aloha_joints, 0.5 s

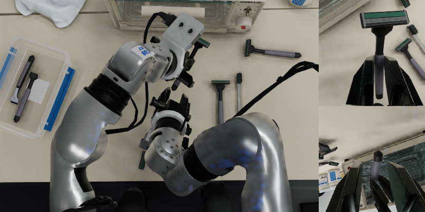R joints -117 -16 115 -29 -8 78 56, 301 -12 83, 71 -14 -69, 41 88 25, 28. L joints -105 22 -71 49 -98 68 3, 365 -38 98, 25 -43 -87, -65 -74 18, 11. Camera 150 -6 842, 17 4 -99, -2 -100 -4
[-1.829, 0.391, -1.238, 0.852, -1.710, 1.190, 0.058, 0.13, -2.038, -0.286, 2.014, -0.509, -0.147, 1.360, 0.979, 0.35]

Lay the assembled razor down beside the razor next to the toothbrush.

[-1.826, 0.393, -1.240, 0.846, -1.710, 1.188, 0.059, 0.00, -2.042, -0.291, 2.022, -0.501, -0.149, 1.369, 0.979, 0.34]
